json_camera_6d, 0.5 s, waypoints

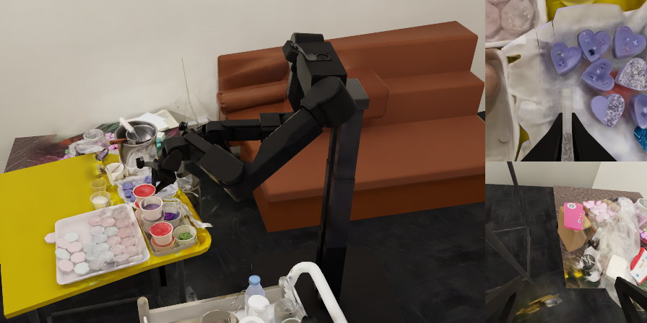R -259 -45 2322, -83 45 33, -7 -66 75, 99. L -299 97 1946, -44 81 39, -28 -54 80, 9. Base. Camera 1216, 0 -83 -56
{"right": {"position": [-0.259, -0.045, 2.322], "rotation": [-0.551, -0.598, -0.581, -0.067, -0.663, 0.745], "gripper": 0.099}, "left": {"position": [-0.299, 0.097, 1.946], "rotation": [-0.853, -0.240, -0.464, -0.282, -0.536, 0.796], "gripper": 0.009}, "base": [0.000, 0.000, 0.000]}

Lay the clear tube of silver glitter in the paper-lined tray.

{"right": {"position": [-0.259, -0.045, 2.322], "rotation": [-0.552, -0.597, -0.582, -0.066, -0.664, 0.745], "gripper": 0.099}, "left": {"position": [-0.302, 0.103, 1.953], "rotation": [-0.852, -0.242, -0.464, -0.281, -0.536, 0.796], "gripper": 0.006}, "base": [0.000, 0.000, 0.001]}
